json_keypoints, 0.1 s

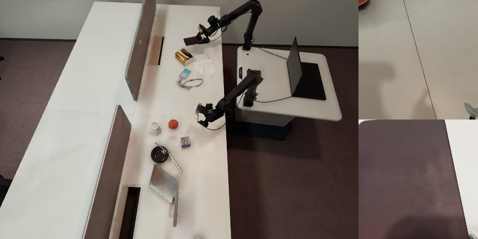R 445 -202 137, 75 27 -60, 33 -94 -1, 86. L 357 535 113, 58 -18 -80, -21 -97 7, 87. Camera 421 1155 1258, 6 -45 -89, -99 -14 0
{"right": {"points": [355.2, -235.0, 209.4, 427.4, -151.9, 137.8, 462.9, -252.3, 136.3]}, "left": {"points": [288.1, 556.9, 208.7, 346.1, 482.8, 117.0, 368.7, 587.2, 109.5]}}

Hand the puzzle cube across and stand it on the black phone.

{"right": {"points": [374.8, -254.5, 194.8, 460.4, -199.3, 123.4, 476.3, -263.3, 123.5]}, "left": {"points": [296.0, 585.0, 202.4, 363.4, 521.7, 108.8, 369.3, 629.2, 102.6]}}
